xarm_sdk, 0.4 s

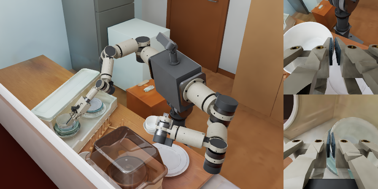R 730 -162 131, 71 -2 -70, 2 -100 6, 3. L 294 221 224, -39 -60 -70, -73 66 -16, 5. Base. Head -8 56. Camera 998 1241 1271, -40 -72 -56, -87 49 0
right.set_servo_cartesian([730.3, -161.8, 131.5, 175.3, -45.0, 4.6])
right.set_gripper_position(35)
left.set_servo_cartesian([293.8, 221.2, 224.4, -167.0, -44.3, -141.1])
left.set_gripper_position(57)
base.move(0.0, 0.0, 0.0)
head.move(-7.9, 56.0)

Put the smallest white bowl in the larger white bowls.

right.set_servo_cartesian([730.4, -161.7, 128.3, 175.2, -45.4, 4.3])
right.set_gripper_position(210)
left.set_servo_cartesian([293.7, 221.3, 224.3, -167.1, -44.3, -141.0])
left.set_gripper_position(0)
base.move(0.0, -0.1, 0.0)
head.move(-7.8, 55.9)
